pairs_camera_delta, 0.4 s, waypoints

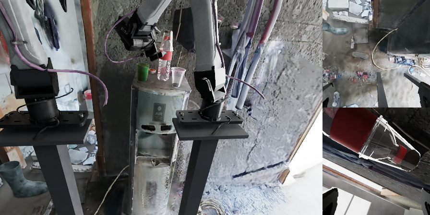R -1 -294 759, 64 -27 72, -29 -95 -10, 89. L -373 -336 552, -13 59 80, 98 -3 18, 90. Camera 286, 7 -89 -46

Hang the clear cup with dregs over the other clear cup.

R: position x=-8 y=+23 z=-2 rotation rx=+15.0 ry=-12.6 rz=+19.5 grip=+1
